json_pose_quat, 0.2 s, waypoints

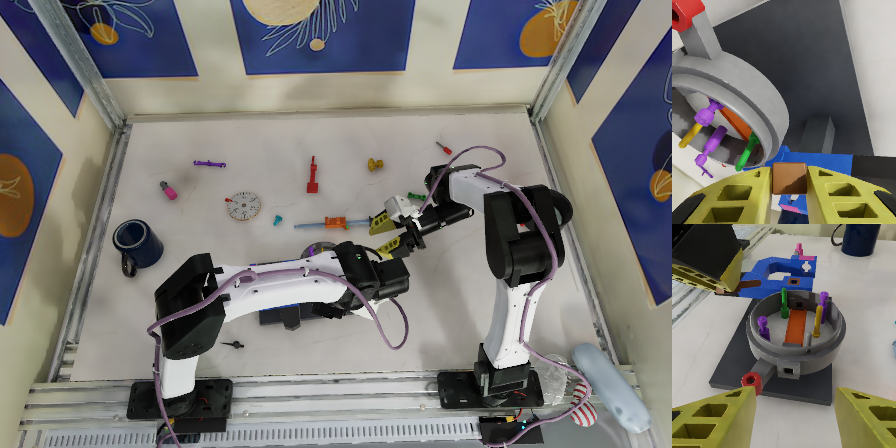R 285 -95 121, -24 91 -32, 97 25 -1, 39. L 184 19 114, 40 26 -88, -90 31 -32, 15. Camera -175 -7 977, 51 0 -86, -3 -100 -1
{"right": {"position": [0.285, -0.095, 0.121], "rotation": [0.464, -0.499, -0.641, -0.352], "gripper": 0.039}, "left": {"position": [0.184, 0.019, 0.114], "rotation": [0.248, -0.586, 0.771, -0.017], "gripper": 0.015}}

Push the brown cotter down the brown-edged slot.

{"right": {"rotation": [0.465, -0.500, -0.641, -0.351], "gripper": 0.040}, "left": {"position": [0.185, 0.038, 0.141], "rotation": [0.246, -0.661, 0.707, -0.052], "gripper": 0.000}}
